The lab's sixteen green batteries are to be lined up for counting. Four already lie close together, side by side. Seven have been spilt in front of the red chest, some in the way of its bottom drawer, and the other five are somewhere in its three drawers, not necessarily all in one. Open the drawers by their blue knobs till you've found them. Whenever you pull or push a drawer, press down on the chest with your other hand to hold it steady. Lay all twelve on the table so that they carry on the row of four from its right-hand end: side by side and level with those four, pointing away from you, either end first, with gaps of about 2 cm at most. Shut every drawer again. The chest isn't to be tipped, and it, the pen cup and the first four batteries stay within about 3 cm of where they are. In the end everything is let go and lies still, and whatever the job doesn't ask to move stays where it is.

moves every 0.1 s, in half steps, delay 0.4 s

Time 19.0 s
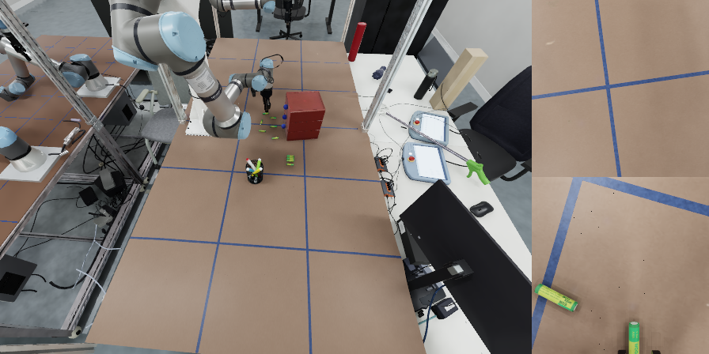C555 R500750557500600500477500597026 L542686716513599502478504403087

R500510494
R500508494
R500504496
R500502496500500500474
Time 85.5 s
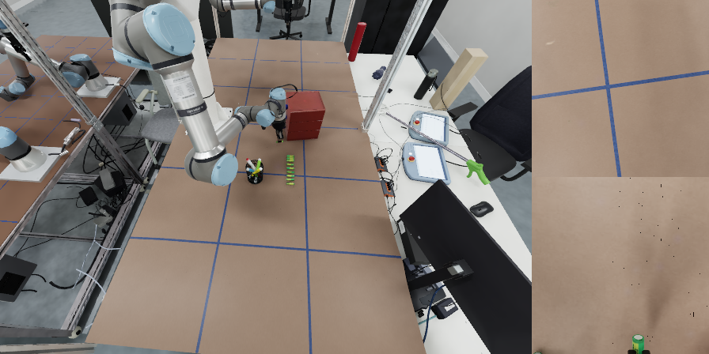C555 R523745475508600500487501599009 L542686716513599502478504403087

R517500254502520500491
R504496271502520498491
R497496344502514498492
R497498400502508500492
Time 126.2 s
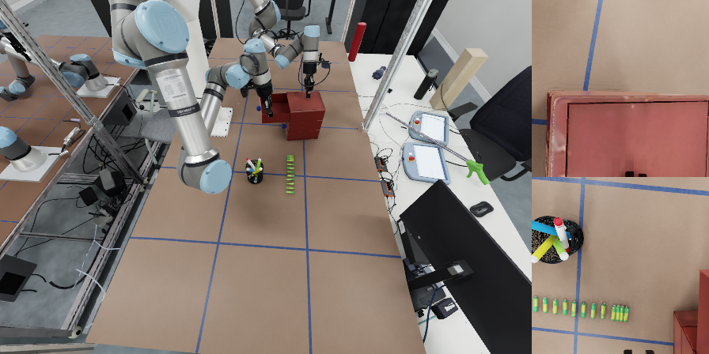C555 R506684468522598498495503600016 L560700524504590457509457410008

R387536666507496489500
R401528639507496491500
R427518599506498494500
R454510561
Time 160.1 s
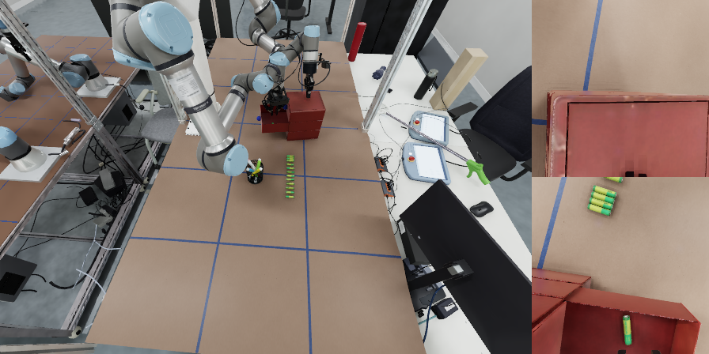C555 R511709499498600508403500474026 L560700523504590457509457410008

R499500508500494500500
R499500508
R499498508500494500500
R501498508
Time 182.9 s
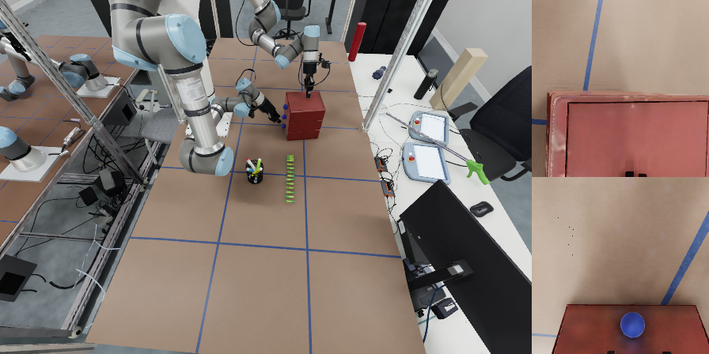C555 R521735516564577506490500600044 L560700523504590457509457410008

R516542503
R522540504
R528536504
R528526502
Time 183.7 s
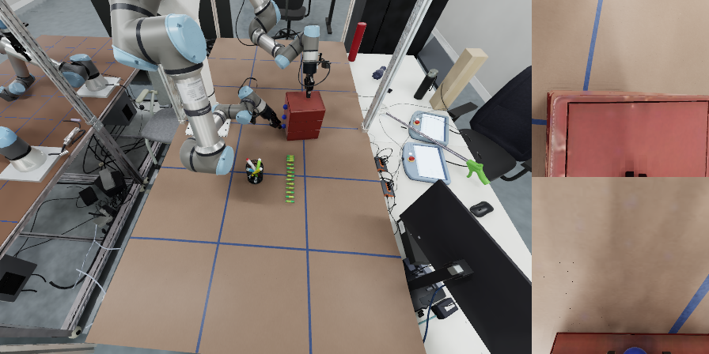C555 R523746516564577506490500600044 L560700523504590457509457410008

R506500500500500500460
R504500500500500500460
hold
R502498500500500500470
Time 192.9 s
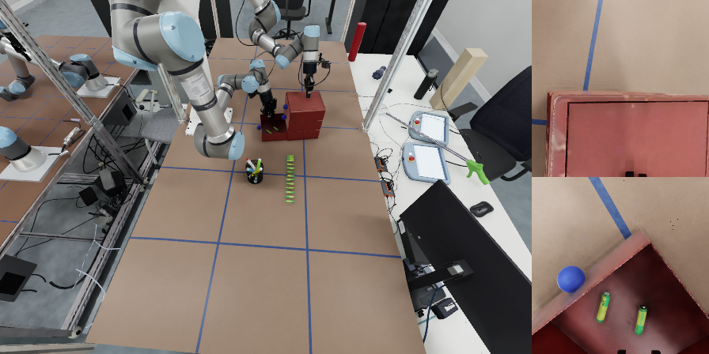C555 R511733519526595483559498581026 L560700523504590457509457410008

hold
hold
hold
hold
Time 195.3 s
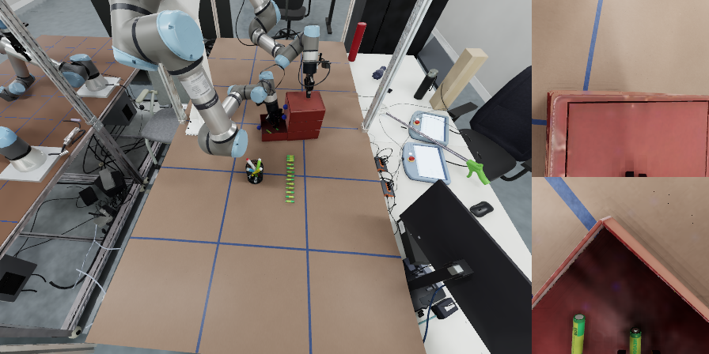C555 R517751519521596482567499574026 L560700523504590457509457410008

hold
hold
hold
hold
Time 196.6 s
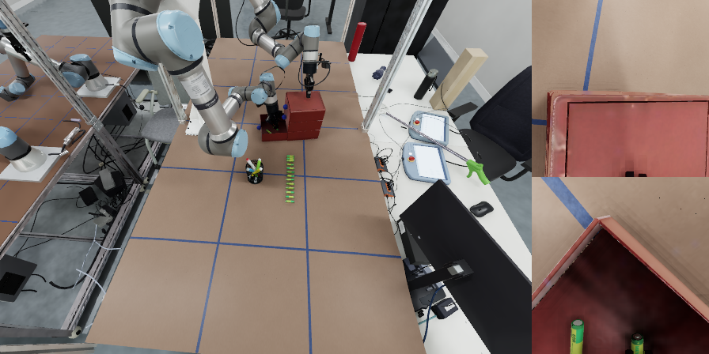C555 R517753519520596482567500574013 L560700523504590457509457410008

R490444507500498500492
R487398509500500500492
R485362511
R475350480500494500492
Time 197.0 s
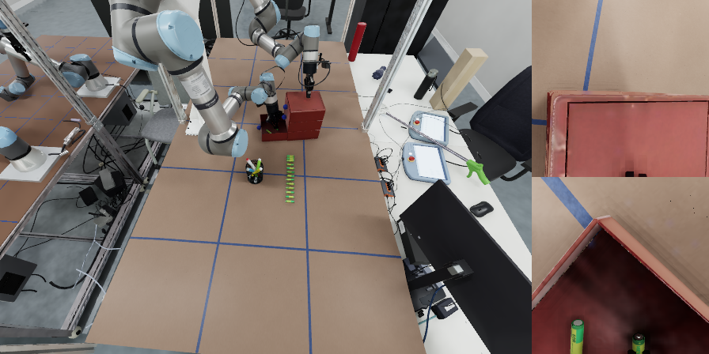C555 R517753519520596481568500574009 L560700523504590457509457410008

R462350446500490500492
R452362409500484500492
R444374380500482500492
R455408399500484500492
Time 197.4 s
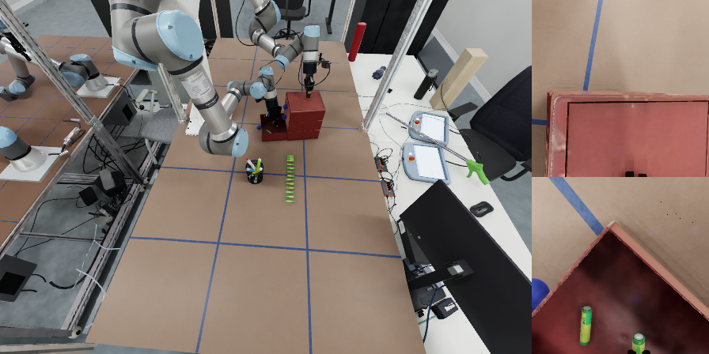C555 R515743519520596481567500574009 L560700523504590457509457410008

R452412391500484500492
R450412385500482500492
R445406371500482500492
R440398360500480500492
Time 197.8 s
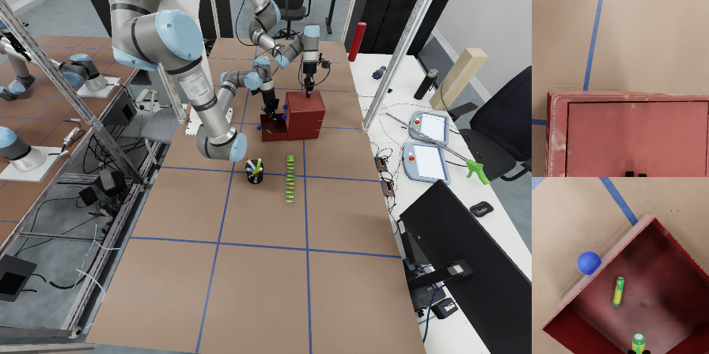C555 R510726511521596483563500577009 L560700523504590457509457410008

R454420391500484500492
R455424397500484500492
R457428401500484500492
R467444424500488500492
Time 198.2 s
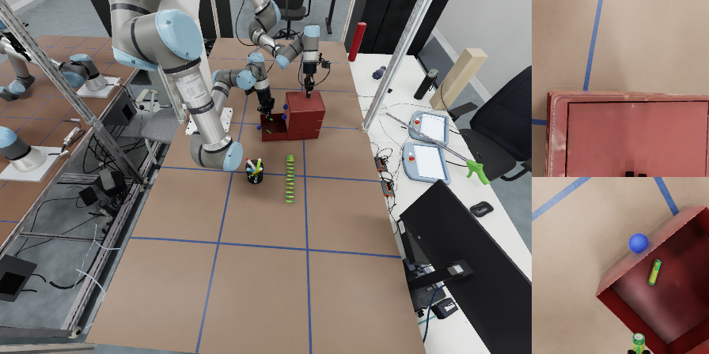C555 R505715497522596484558500582009 L560700523504590457509457410008

R476460446500492500492
R486476469
R493488484
R497494492
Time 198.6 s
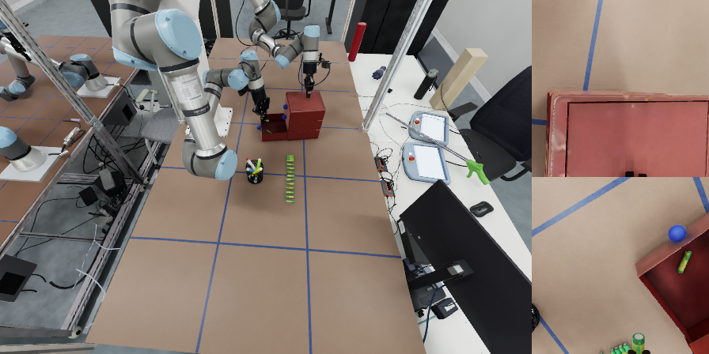C555 R499705484523596486552500586009 L560700523504590457509457410008

R498498496
hold
hold
hold
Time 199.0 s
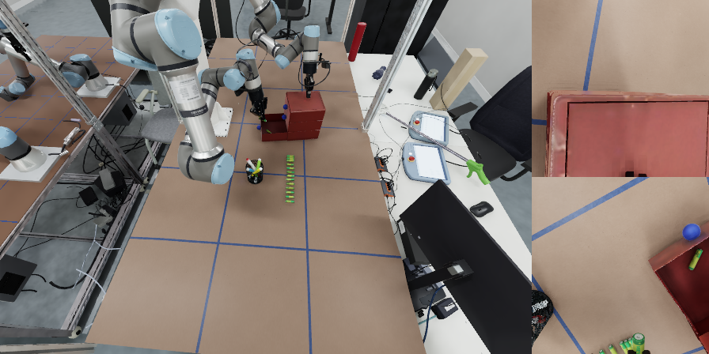C555 R497702479524596487550500587009 L560700523504590457509457410008

R504504496
R515514489498496500492
R535534478498494500492
R558556462498490502492
R580578440498486502492
R600598413498482502492
R618616384500478502492
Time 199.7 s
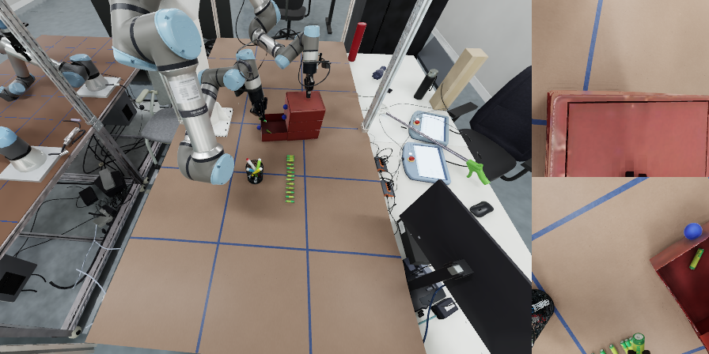C555 R497702479524596487549500587009 L560700523504590457509457410008

R628626349500474502492
R632632315500470502492
R600602347500476502492
R596600321500476502492
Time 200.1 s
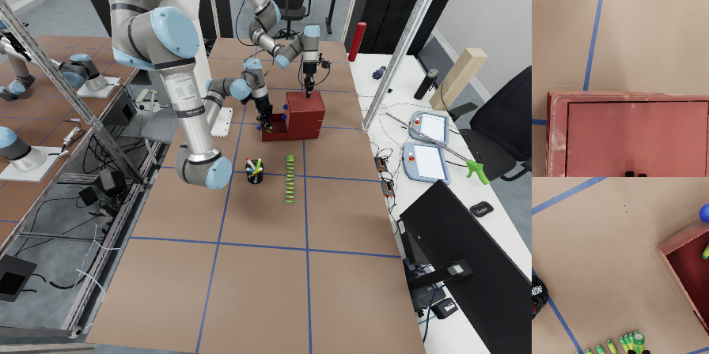C555 R506711472524596487544501590009 L560700523504590457509457410008

R586598296500474500492
R582598262500472500492
R561576303500478500492
R547572286502476500492
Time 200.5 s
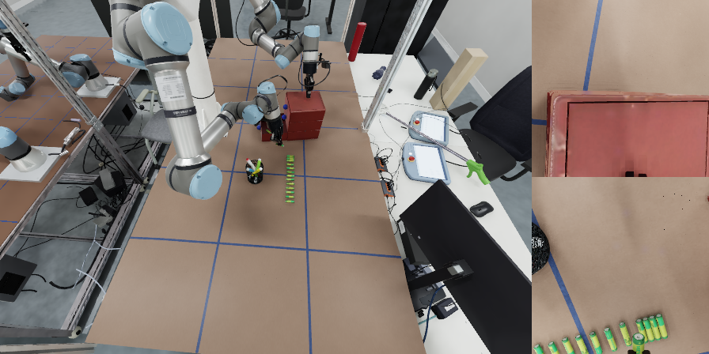C555 R521725454524597490534501594009 L560700523504590457509457410008

R531564277502476498492
R518560262502474498492
R504552261502474498492
R493544278502476496492
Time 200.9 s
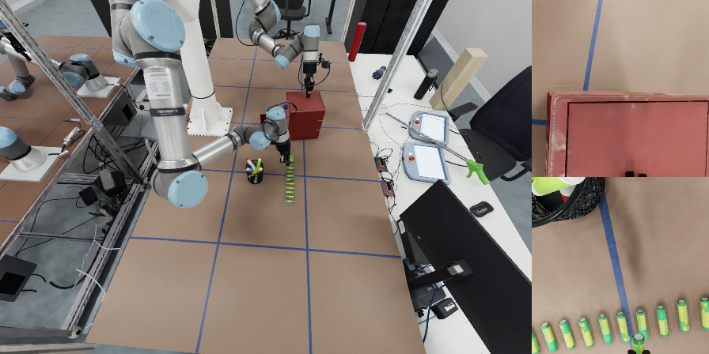C555 R531736429525597492524501597009 L560700523504590457509457410008

R485532313502480498492
R484522361500486498492
R488514411500492498492
R490508449
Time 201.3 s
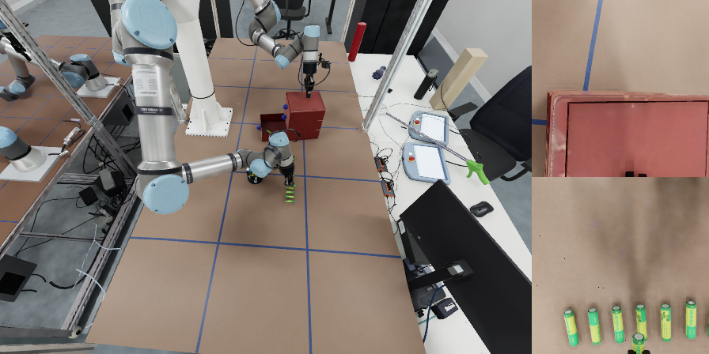C555 R534744402526596496514501599009 L560700523504590457509457410008

R494504472
R497502486
R499502492
R500500496
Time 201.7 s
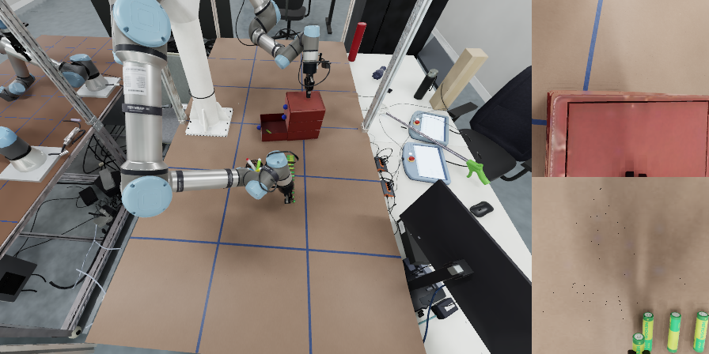C555 R532747384527596498507500600009 L560700523504590457509457410008

hold
hold
hold
hold
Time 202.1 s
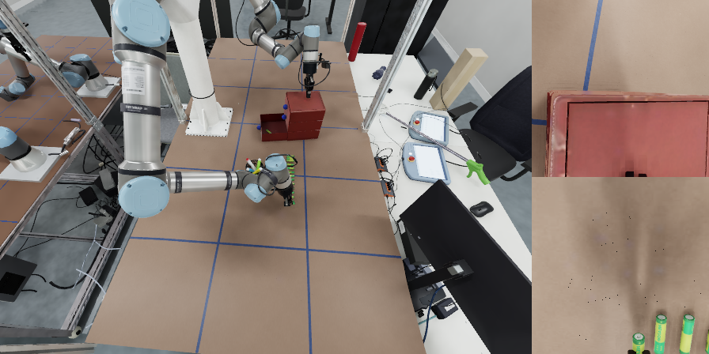C555 R532747382528596498507500600009 L560700523504590457509457410008

R500512502
R498524502
R498528502
R498534504
R500536504
R500530504
R500524504
R500516504500498500514
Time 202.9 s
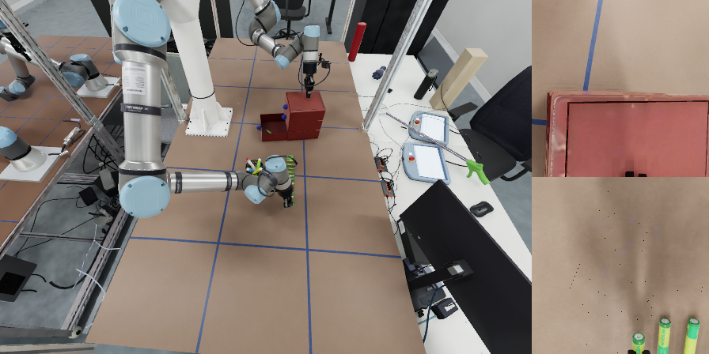C555 R532749381528596498507500600009 L560700523504590457509457410008

R500510504500498500507
R500506504500500500507
R500502504500500500507
R500476504
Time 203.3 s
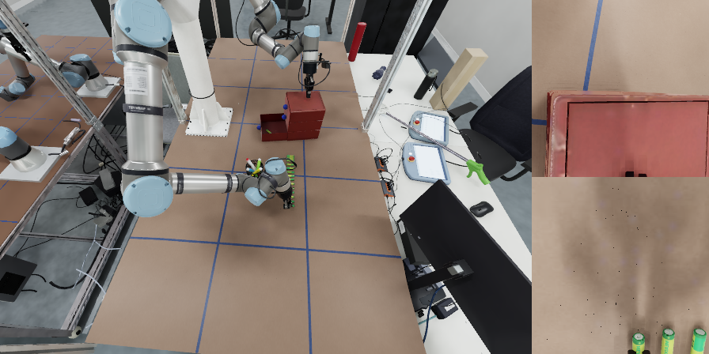C555 R532753381528596498507500600009 L560700523504590457509457410008

R500450502
R496420526500504502500
R491398549500510502500
R484392583500516504500
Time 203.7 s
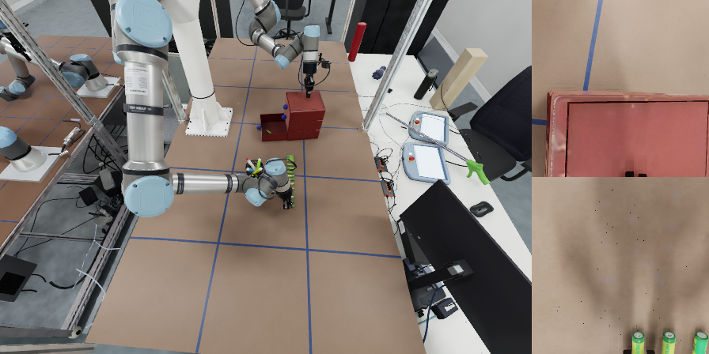C555 R532753381528596498507500600016 L560700523504590457509457410008

R477390610500522506500
R475394626500526506511
R469398638501528508511
R470398644501528508511
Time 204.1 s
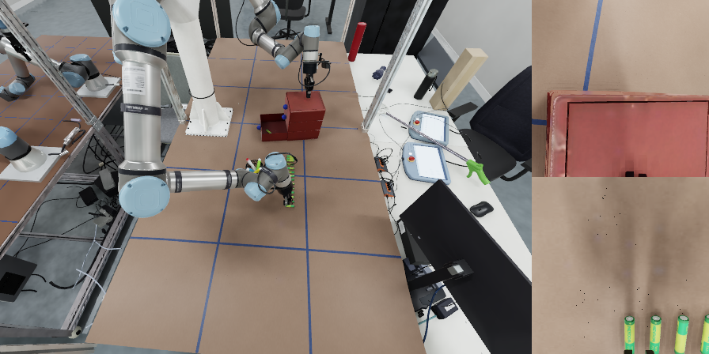C555 R531745384527596498508500600015 L560700523504590457509457410008

R470398646501528508511
R468398647501528508500
R468398649502528506500
R468400649502528506500
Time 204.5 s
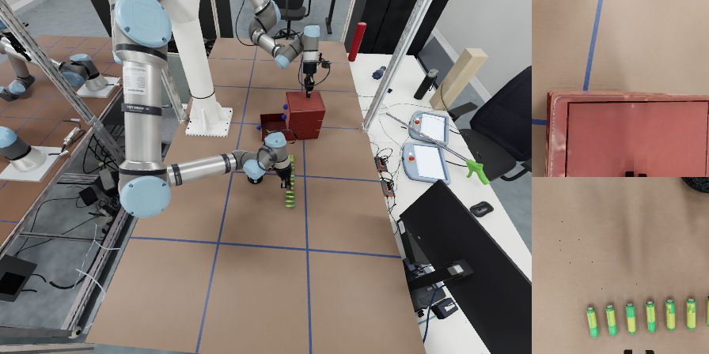C555 R529732398524597495519500598020 L560700523504590457509457410008

R468400649502528506500
R469406638500528506500
R473412628500526506500
R478434594500518506500
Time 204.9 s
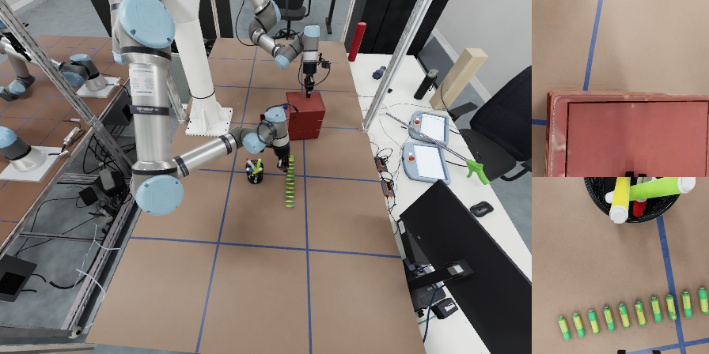C555 R525720415520598493530501595026 L560700523504590457509457410008

R484456563500512504500
R490476537500506502500
R493488521
R497496512
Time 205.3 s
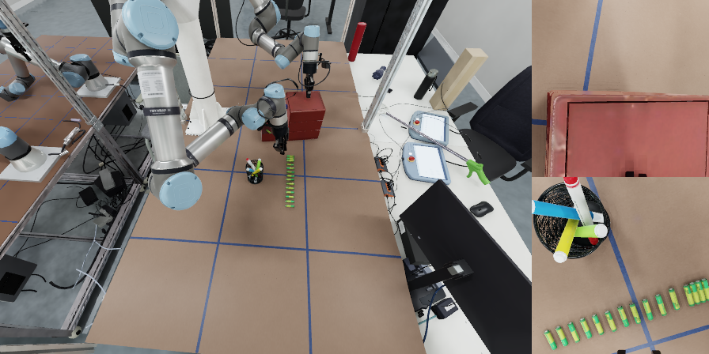C555 R522709432517598491541501591026 L560700523504590457509457410008

R498498506
R498500504
hold
hold
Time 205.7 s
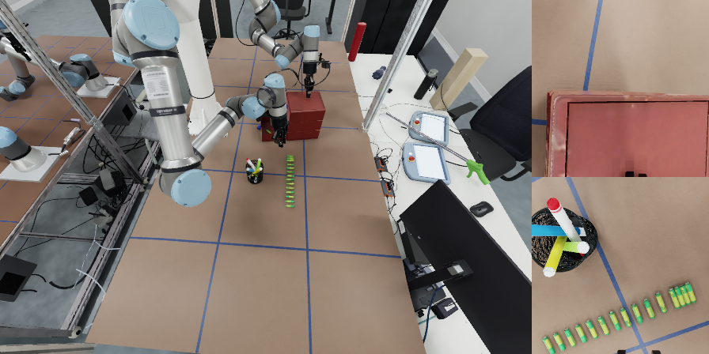C555 R521705438515598491545501590026 L560700523504590457509457410008

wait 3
R501504518500502502500
R502518558502510504500
R502536618502522506500
R495554689503534510500
R481562754503544512500
R481550714503536510500
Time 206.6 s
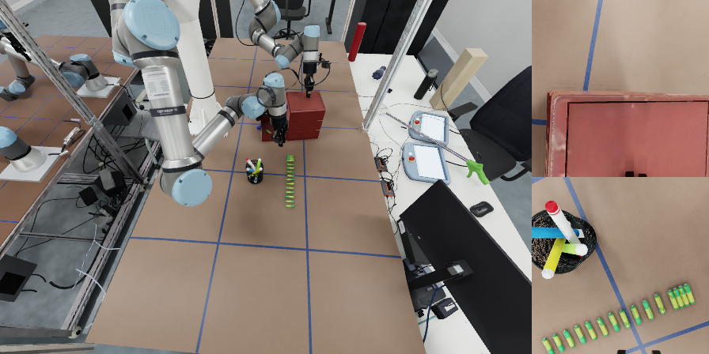C555 R520705439515598491545501589026 L560700523504590457509457410008

R461544745501540510500
R440534763501544512500
R448522712501534508500
R433514721499536510500
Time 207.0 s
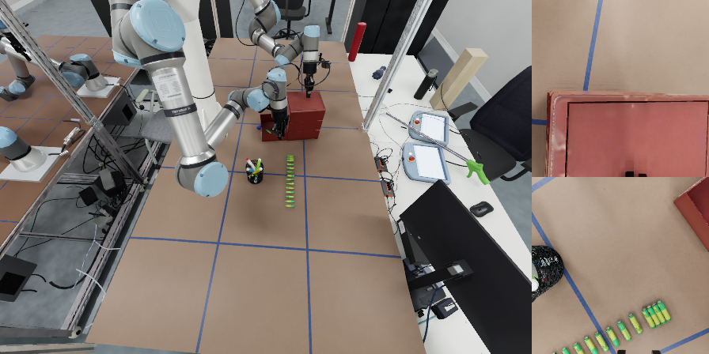C555 R520710458511599490555502583026 L560700523504590457509457410008

R430504703499532508500
R437500669498528506500
R452498622498520504500
R471498574498512502500
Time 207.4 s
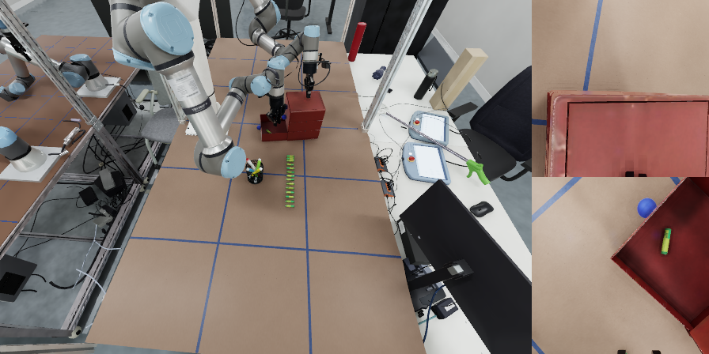C555 R515715487505599490568504573026 L560700523504590457509457410008

R485498539500506502500
R493500519
R497500508
hold
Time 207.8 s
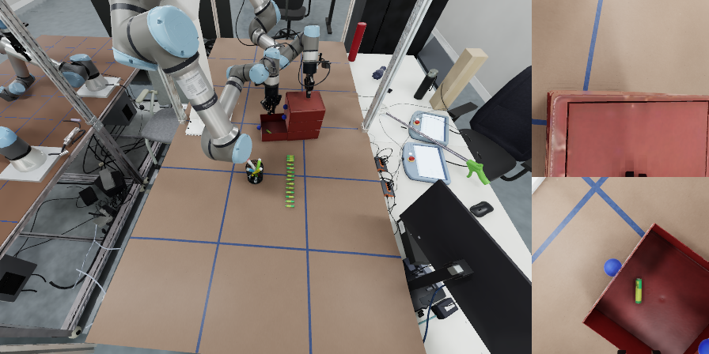C555 R507715508501599489576506565026 L560700523504590457509457410008

hold
hold
hold
R500512500
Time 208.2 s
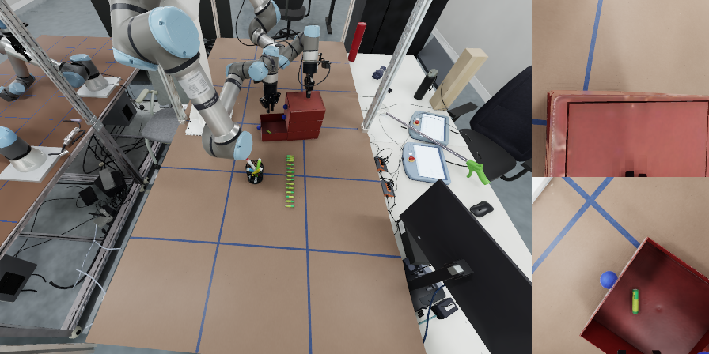C555 R506715511500599489577507563026 L560700523504590457509457410008

R500524500
R500536500
R500544496
R502548496
R502550496
R502552496
R502550496
R500550496
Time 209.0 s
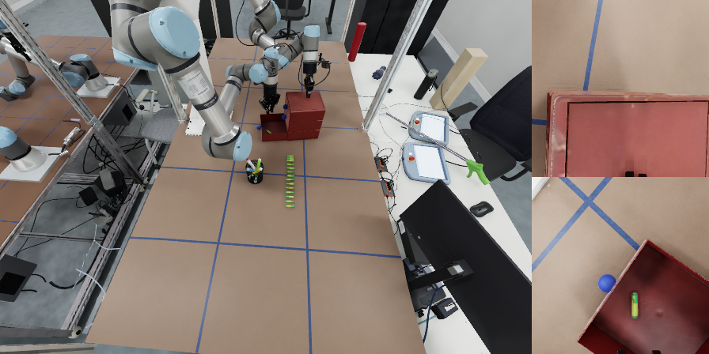C555 R506718512500599489577507563026 L560700523504590457509457410008

R500550496
R500550494
R500550494
R502552494
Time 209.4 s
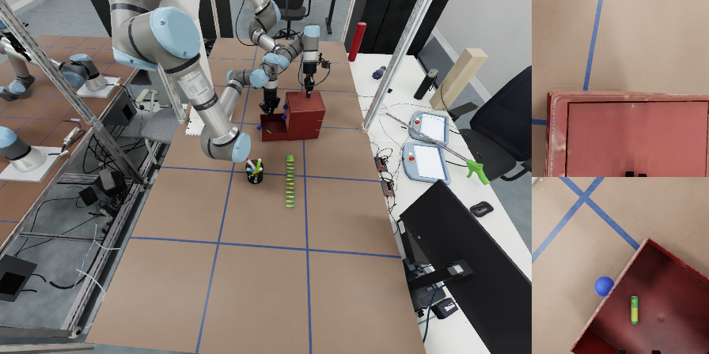C555 R506724512500599489577507563026 L560700523504590457509457410008

R502552496
R502552496
R500550496
R500550496
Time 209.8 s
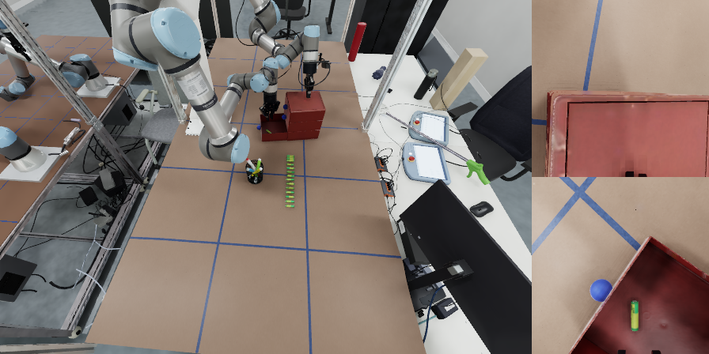C555 R506730512500599489577507563026 L560700523504590457509457410008

R500550496
R500550494
R502550494
R502552494
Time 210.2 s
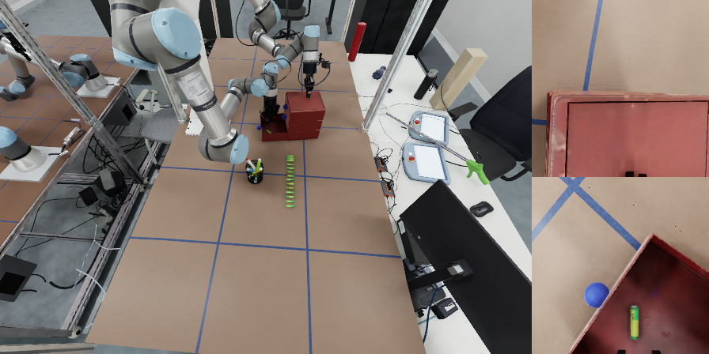C555 R506736512500599489577507563026 L560700523504590457509457410008

R502552494
R500552496
R500550496
R500548494
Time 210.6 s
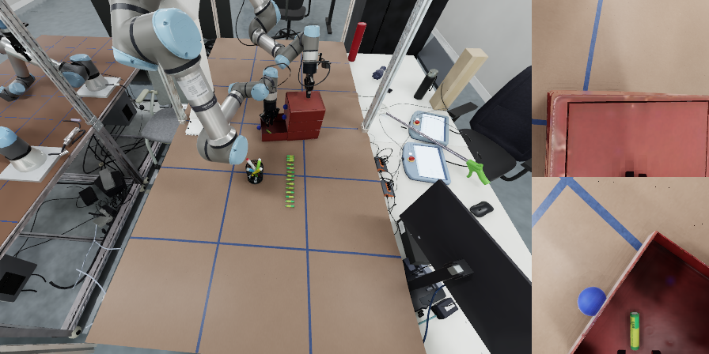C555 R506742512500599489577507563026 L560700523504590457509457410008

R500548494
R501538492
R502528494
R502518494498502500487
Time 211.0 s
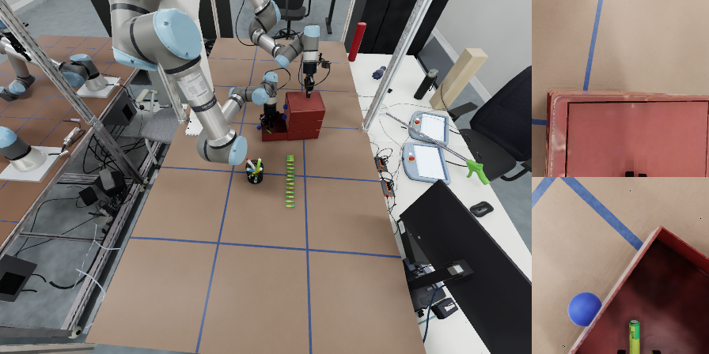C555 R506748511500599489577507563026 L560700523504590457509457410008

R500510496498502500487
R500506496498502500487
hold
R500500498500500500485
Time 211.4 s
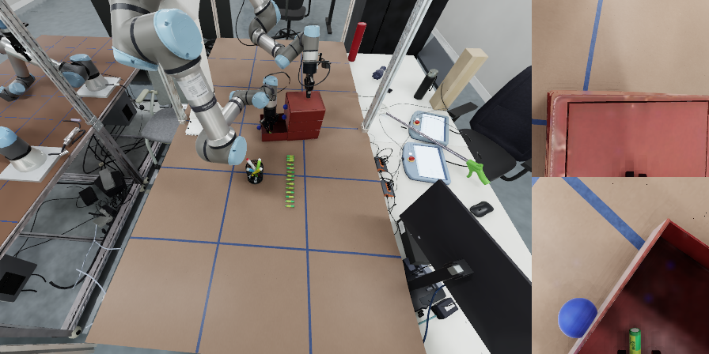C555 R506752511500599489577507563026 L560700523504590457509457410008

R502500498500500500487
R502500498500500500487
R502500498500500500487
R502478500500500500492
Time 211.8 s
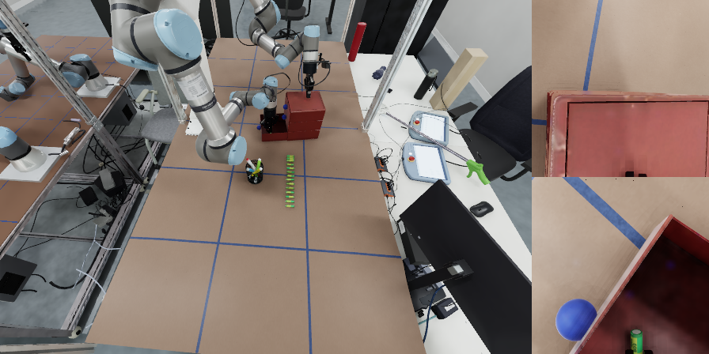C555 R506753511500599489578507563013 L560700523504590457509457410008

R500454502500500500492
R500418504500500500492
R502386506
R497368488500496498492
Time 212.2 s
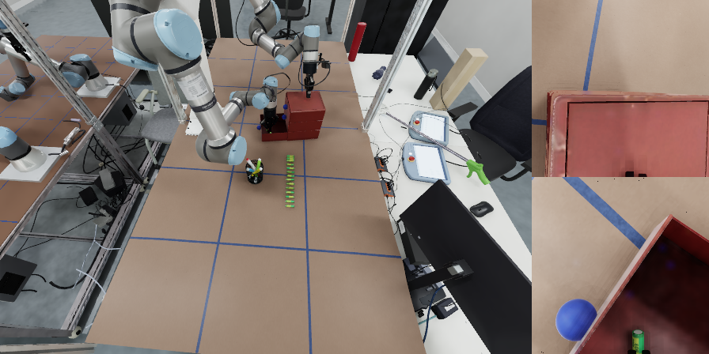C555 R506753511500599489578507563009 L560700523504590457509457410008

R492360470500492498492
R482370439502486498492
R472382412502482498492
R467400398502480498492
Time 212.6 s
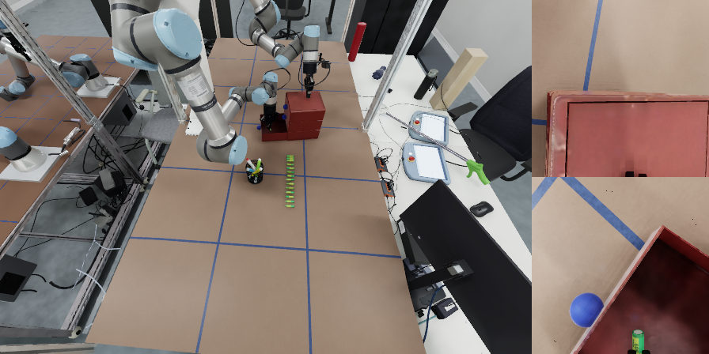C555 R505745511500599489577508563009 L560700523504590457509457410008

R467412396500480498492
R474436420500486498492
R484458445500490498492
R492476466
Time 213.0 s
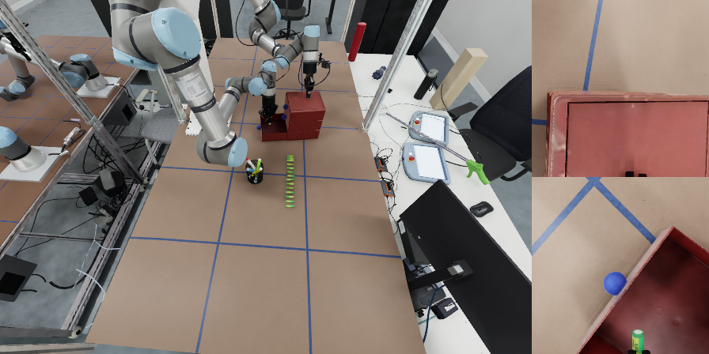C555 R503729506501599489574507567009 L560700523504590457509457410008

R497488482
R501494490
R502496494
R504498494
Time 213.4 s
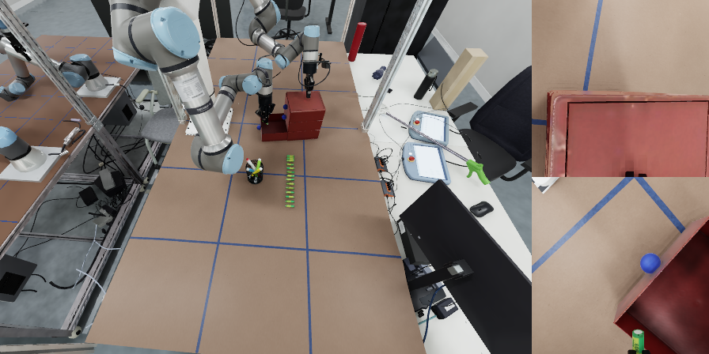C555 R500721496502599490570506571009 L560700523504590457509457410008

R502498496
R502498496
R502498496
R502498496
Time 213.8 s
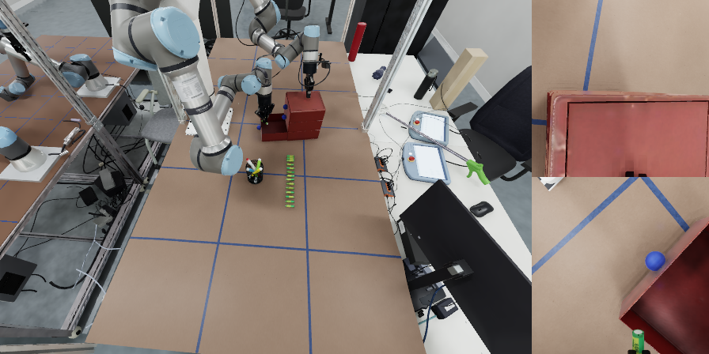C555 R499720495503599490569506572009 L560700523504590457509457410008

R502498496
R502500496
R502500498
hold
R508504493
R523514478500496500492
R545530453500488500492
R573550419500480500492
R598568381502472500492
R619580337502466500492
R632590296504460500492
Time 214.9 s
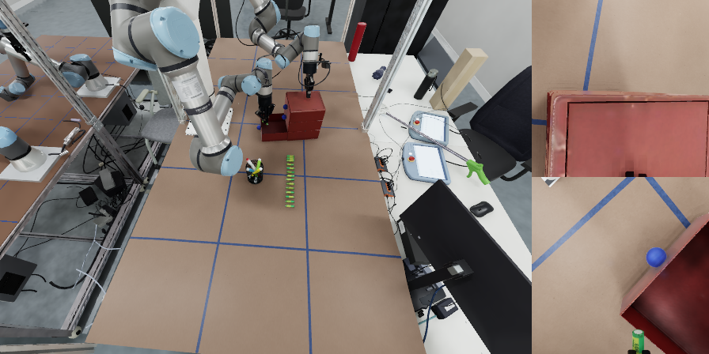C555 R501720493503599490569506572009 L560700523504590457509457410008

R605570330502468500492
R605570300502464500492
R602570268502460498492
R579554310502468498492
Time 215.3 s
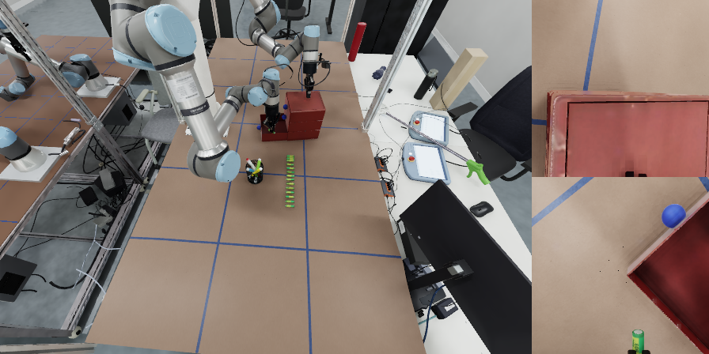C555 R511728480504599490561505579009 L560700523504590457509457410008

R577554274504464498492
R567550245504460496492
R550540290504468498492
R540536263504464496492
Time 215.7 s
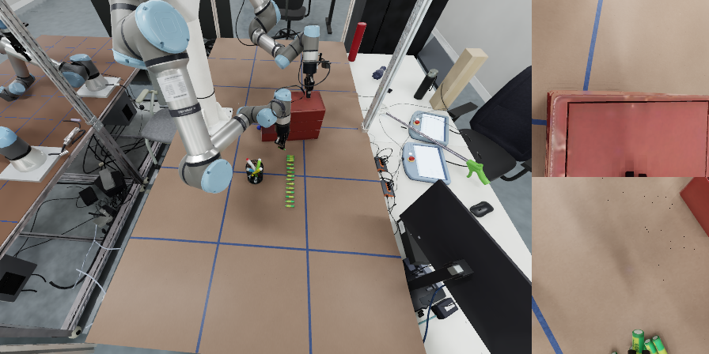C555 R525736456506600492548504588009 L560700523504590457509457410008

R525532248502462496492
R514524299502470496492
R503520285502468494492
R489516288502470494492
